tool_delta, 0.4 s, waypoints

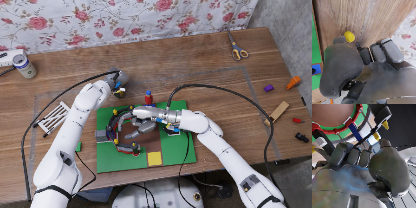R -120 875 322, -67 49 -56, 65 3 -76, 27, tips -67 -146 225, -64 -182 227, -24 -140 128, -9 -151 127, 10 -155 115. L -165 1006 580, -26 96 5, 16 -1 99, 39, tips -70 149 209, -69 197 210, -31 151 116, -11 156 108, 6 158 101. Camera 1037, 0 89 45, 100 0 0

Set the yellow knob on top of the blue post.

R500500500500500500503t500499500i500500500 L503498511501500500503t500500500i500500500r500500500l500500500
